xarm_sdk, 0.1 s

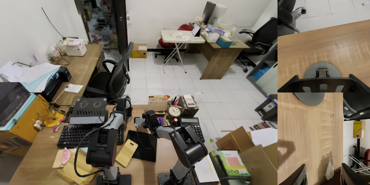R 393 -11 62, 73 31 -61, 64 -1 77, 41. L 439 119 102, 66 -14 -74, -19 -98 1, 58. Camera -63 52 849, 68 -3 -74, -3 -100 1
right.set_servo_cartesian([392.9, -11.3, 62.3, 128.5, -11.8, 103.7])
right.set_gripper_position(357)
left.set_servo_cartesian([438.9, 118.9, 101.5, 179.1, -42.4, -10.6])
left.set_gripper_position(504)

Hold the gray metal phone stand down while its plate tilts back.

right.set_servo_cartesian([392.9, -11.4, 62.3, 128.5, -11.7, 103.7])
right.set_gripper_position(347)
left.set_servo_cartesian([441.0, 118.2, 112.2, 179.2, -42.9, -10.7])
left.set_gripper_position(152)
